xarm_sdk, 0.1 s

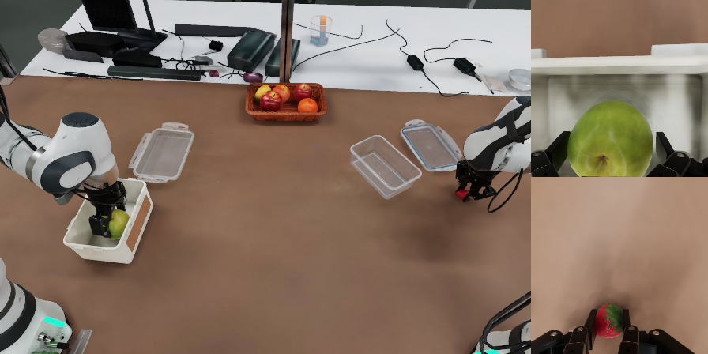R 472 -578 18, -1 0 -100, -92 -38 0, 30. L 285 443 39, -11 9 -99, 99 -4 -11, 88. Camera -186 -20 863, 63 5 -78, 7 -100 0
right.set_servo_cartesian([472.4, -577.7, 18.5, 179.7, 0.1, -67.7])
right.set_gripper_position(287)
left.set_servo_cartesian([285.0, 442.7, 38.9, -173.4, -4.9, 87.2])
left.set_gripper_position(850)

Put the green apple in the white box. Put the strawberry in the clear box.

right.set_servo_cartesian([472.2, -574.7, 31.4, 179.8, 0.1, -67.5])
right.set_gripper_position(4)
left.set_servo_cartesian([284.4, 442.5, 59.9, -173.4, -4.8, 87.2])
